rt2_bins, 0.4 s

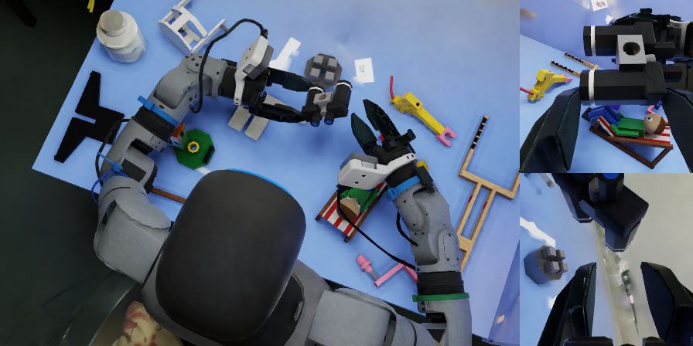R 298 -73 179, 66 74 -12, 40 -21 89, 33. L 289 12 164, 10 -99 1, -92 -9 38, 56. Camera -14 -32 1008, 20 8 -98, 36 -93 0

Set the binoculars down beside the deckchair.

0 128 127 128 128 128 128 153 128 128 128 128 128 128 207
